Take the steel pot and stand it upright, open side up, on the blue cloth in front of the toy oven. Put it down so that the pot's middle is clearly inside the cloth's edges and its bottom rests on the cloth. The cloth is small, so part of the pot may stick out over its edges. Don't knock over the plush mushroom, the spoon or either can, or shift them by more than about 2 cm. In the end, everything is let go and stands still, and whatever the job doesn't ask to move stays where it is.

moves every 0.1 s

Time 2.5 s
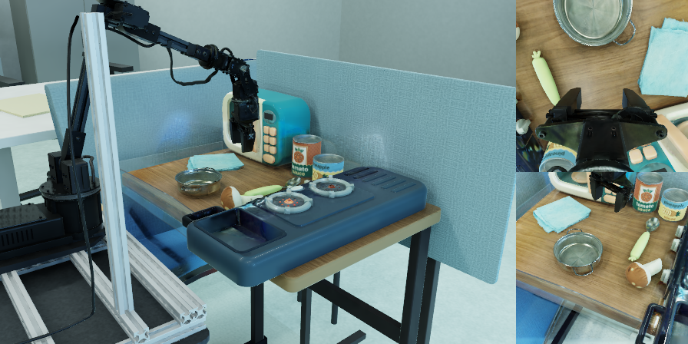C520 R489582512504599510456493590050

R496501495499492500500
R491501491498483499500
R489501488498479499500
R489500487498479500500
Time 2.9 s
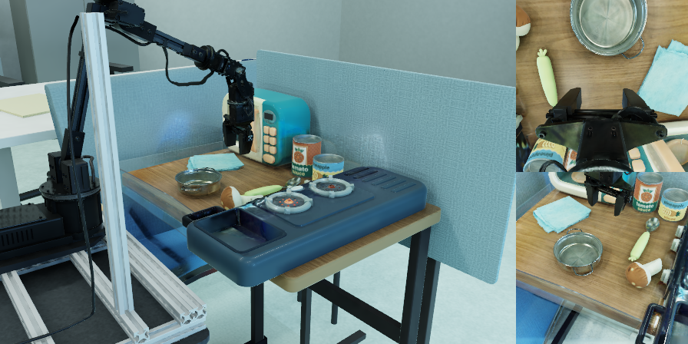C520 R486583509502600509438494579050

R490500487498480500500
R490501487498480499500
R491502487498480499500
R491502486498480499500
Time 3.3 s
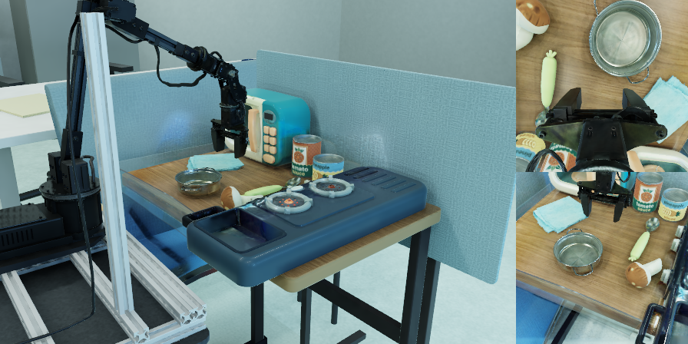C520 R482584504501600508419496559050

R491503486498480499500
R491504487498480499500
R494502491499488499500
R496503493499489499500
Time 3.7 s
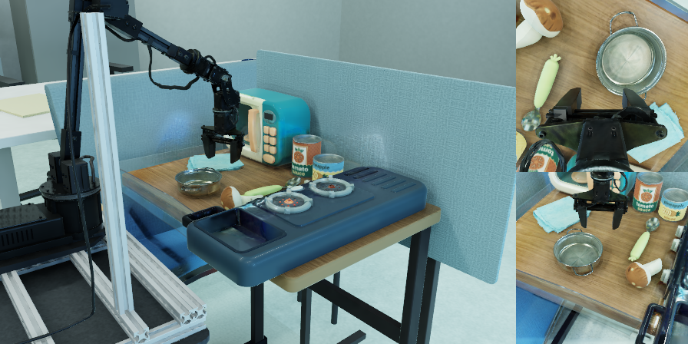C520 R480585501500600506409498541050

R496505492498486499500
R496505492498487499500
R497502495499492500500
R498503497499492500500
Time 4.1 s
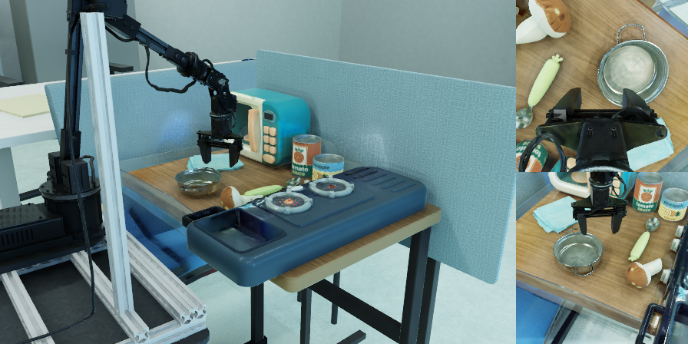C520 R479587499500600505404499528050

R499505496499490500500
R498507496498489500500
R498507496498489499500
R498505497498492500500
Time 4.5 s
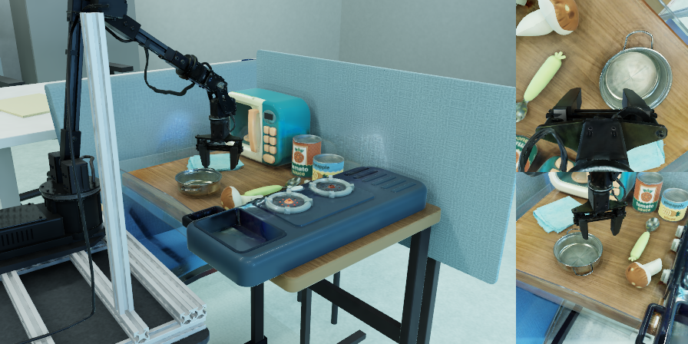C520 R479589498501600505401500517050

R498503498499496501500
R498501499499497500500
R498501498
R499501499
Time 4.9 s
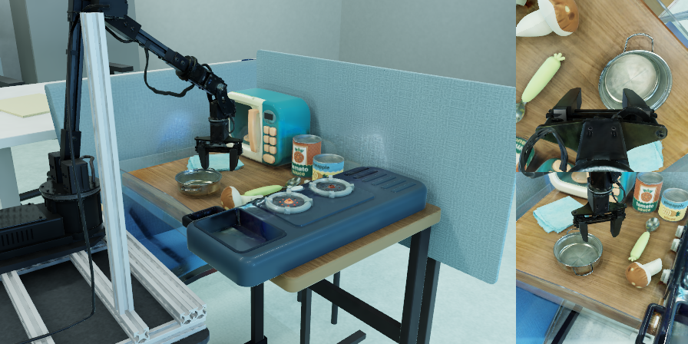C520 R479589498501600504401500516050

hold
hold
R499506499
R499512499
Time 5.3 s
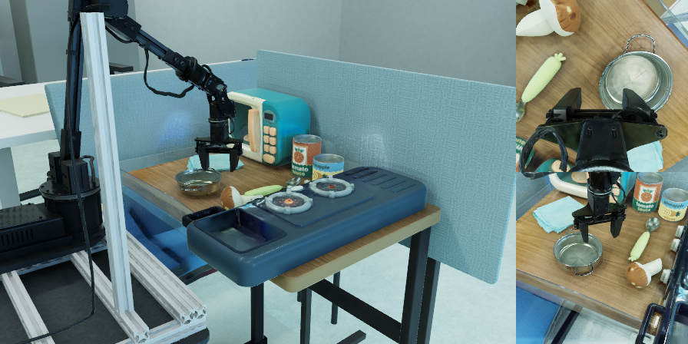C520 R479590498502600504401501515050

R500514499
R499512500
R500510500
R499509500
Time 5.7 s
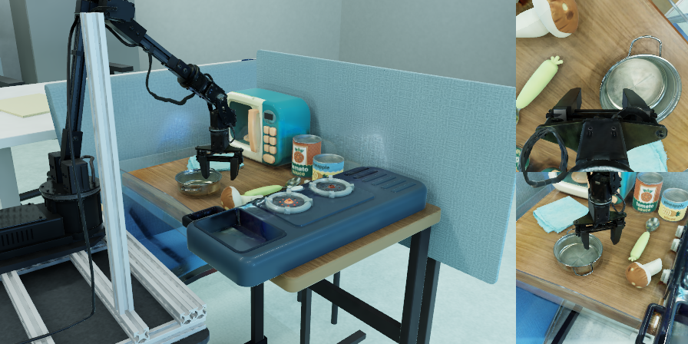C520 R479595498502600504401501515050

R499509499
R499509499
R500507500
R499505500
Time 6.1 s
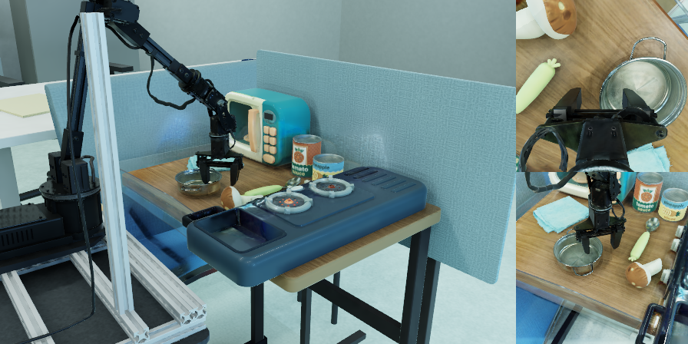C520 R479597497501600503401501515050

hold
hold
hold
hold
R500500500500500500460
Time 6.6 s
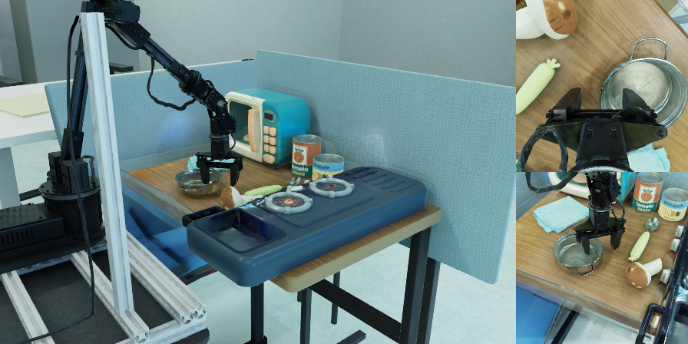C520 R479598497501600503401501514043

R500500500500500500460
R500500500500500500464
R500500500500500500483
R500500500500500500492
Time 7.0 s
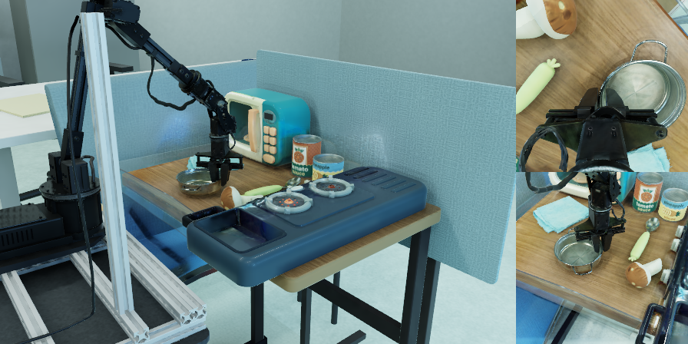C520 R479598497501600503401501514009

R500500500500500501492
R500500500500500500492
R500486506
R501472513
R502469524
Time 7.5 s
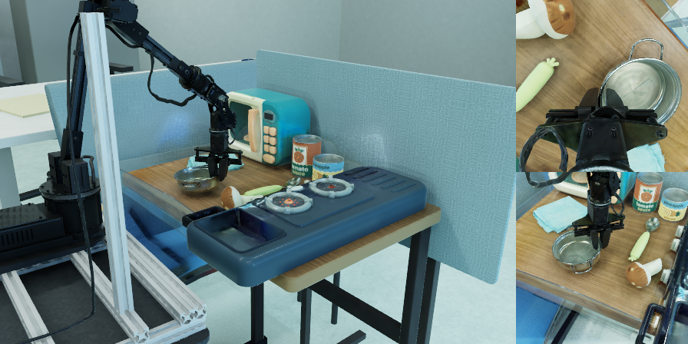C520 R479593499499600501401498514008

R505470535
R502483525
R500493511
R499499502
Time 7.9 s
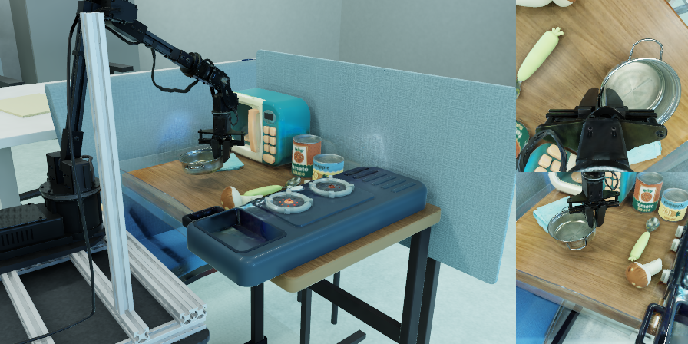C520 R480588506501600503401500513008

R500497502
R500497502
R500497502
R500498502
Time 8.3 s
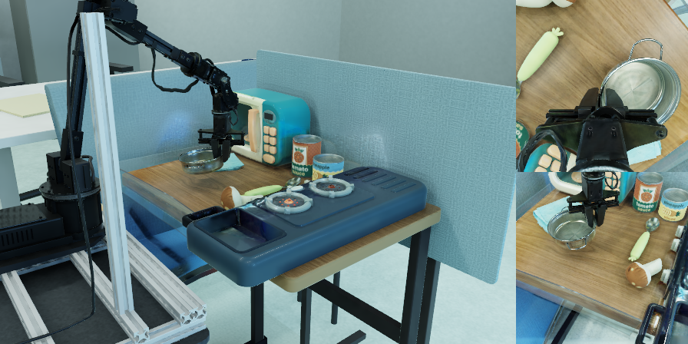C520 R480588506500600503401500513008

R500498501
R500499501
hold
R501500514500503500493
R502500527500505500493
R502501535500504500493
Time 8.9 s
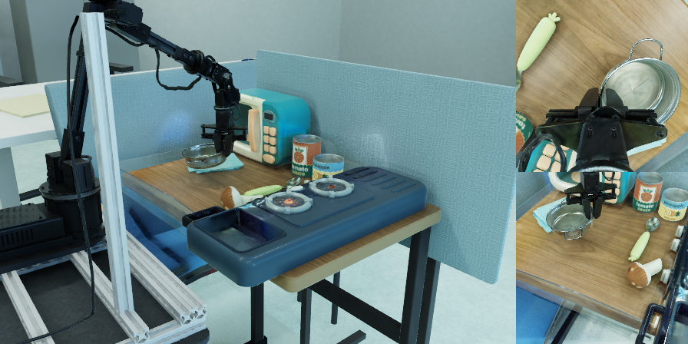C520 R481586511501600504402501518008

R500503534500504501493
R501505534500504501493
R501507533499504501493
R500507520
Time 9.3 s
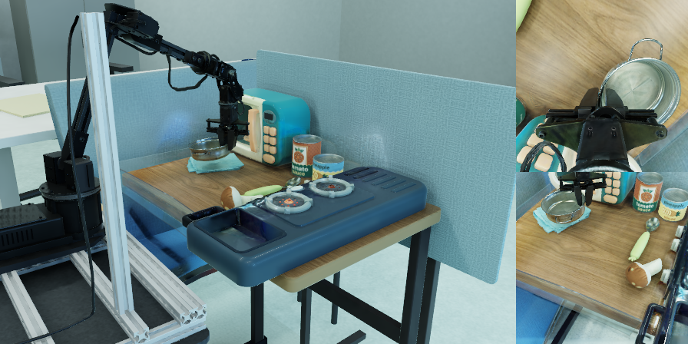C520 R482588525501600503403500526008

R499509517500502500493
R501510517500503500493
R501508519500503500493
R499507511
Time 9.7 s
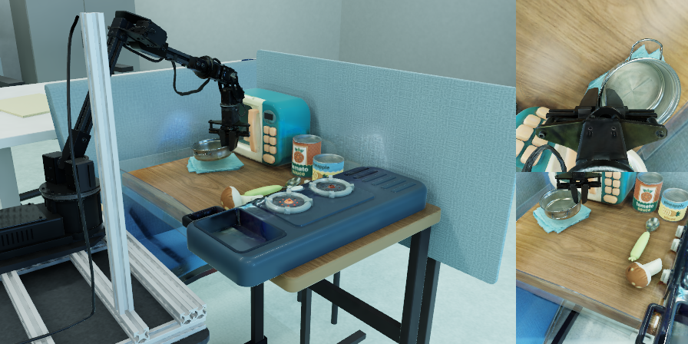C520 R482590532501600503404500530008

R499508507
R500510505
R501510504
R501509504
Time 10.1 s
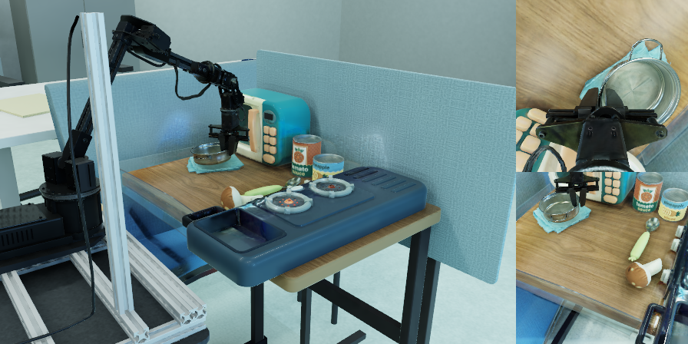C520 R482593533500600502404499530008

R501508504
R501506505501501499493
R500509504
R500509503
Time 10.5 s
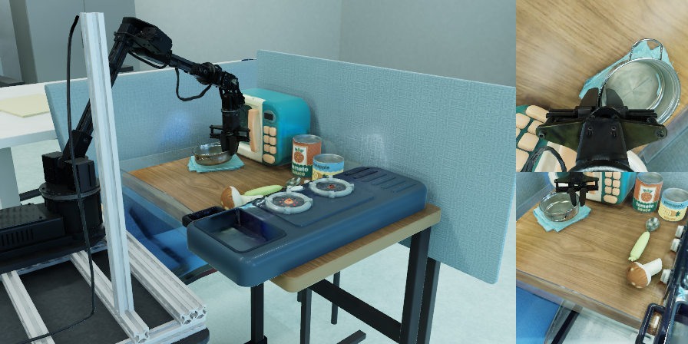C520 R482594535501600503405500530008

R499508502
R499507500
R499507500
R499508500
R499507500
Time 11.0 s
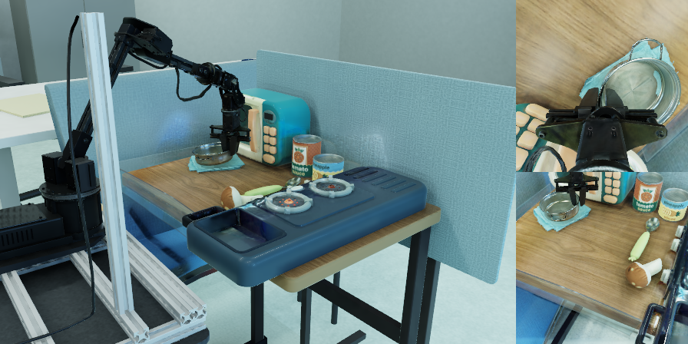C520 R482594535501600504405500530008

R499506499
R499504500
R500504499
R500503499
R500503499
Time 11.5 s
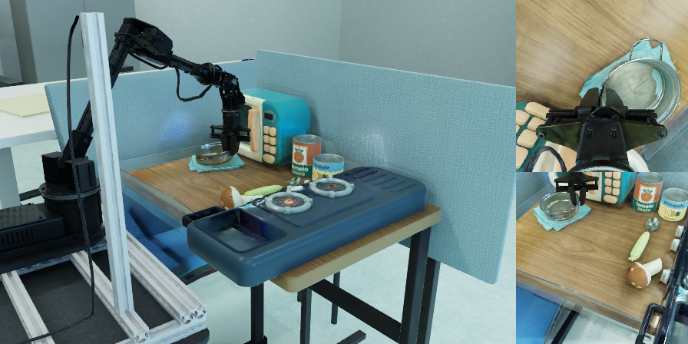C520 R483594536502600505405500530008

R500503499499500501528
R500502499500500501528
R499501499500499500521
R500493501
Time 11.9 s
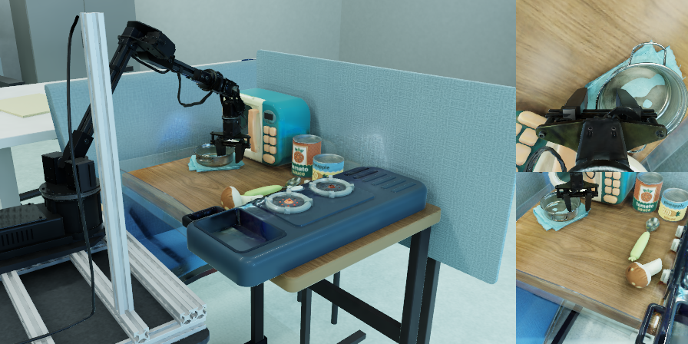C520 R482598535500600503405500531034

R501493501
R500496500
R500497500
R500482500
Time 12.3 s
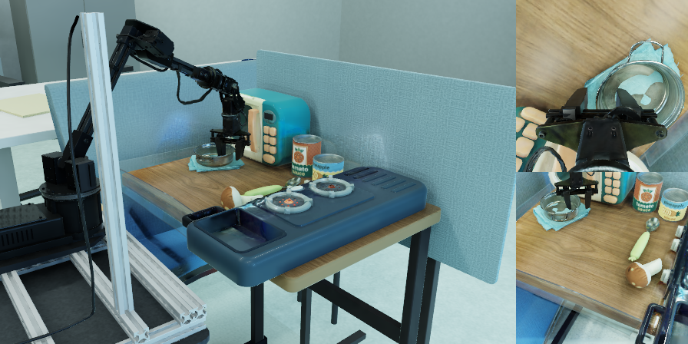C520 R482596535501600503405500531034

R500467500
R501457501
R503455502
R503472501
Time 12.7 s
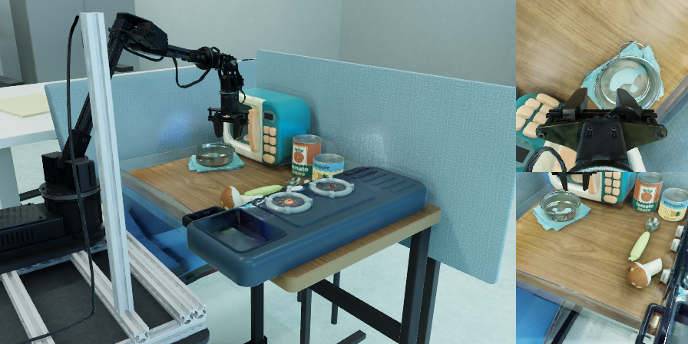C520 R481582535500600503405499530034

R503489501
R503498499
R502500499
R502500499
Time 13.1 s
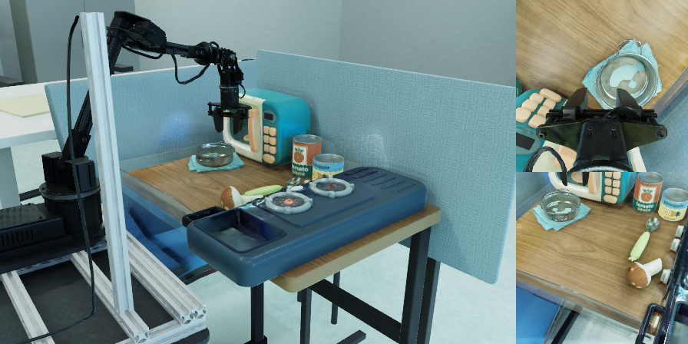C520 R481580535501600504405499530034

R502500499
R502499499
hold
hold
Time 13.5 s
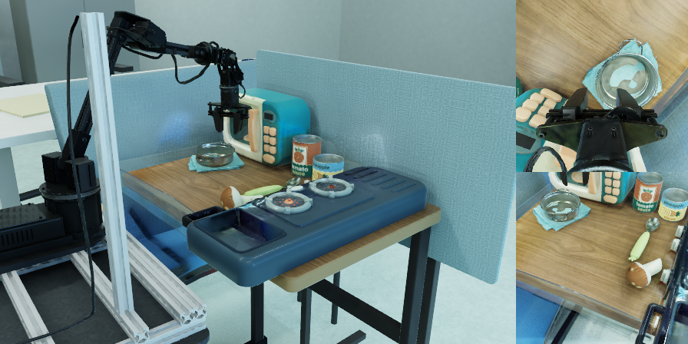C520 R481580535501600504405500530034

hold
hold
hold
hold
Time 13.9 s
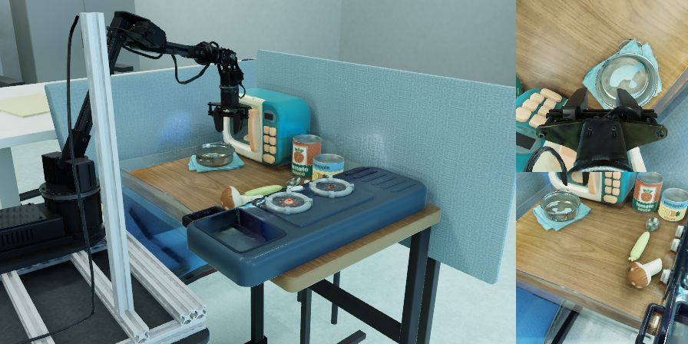C520 R481580535501600504405500530034

hold
hold
hold
hold
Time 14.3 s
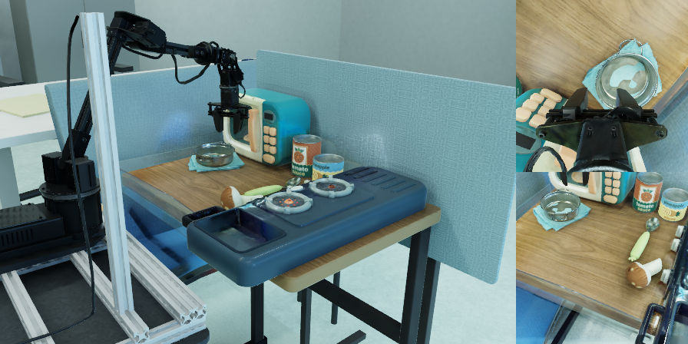C520 R481580535501600504405500530034

done
